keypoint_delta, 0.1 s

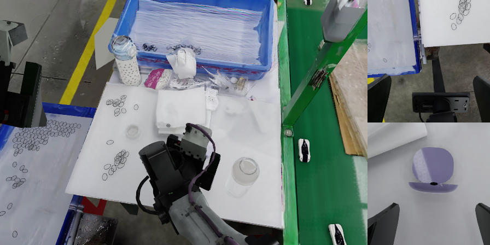R 33 668 269, 40 52 75, 90 -5 -44, 81. L -297 408 254, 12 88 45, 97 -1 -23, 87. Camera 728, 0 87 50, 100 0 0

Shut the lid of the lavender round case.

R500510514511495501499502497
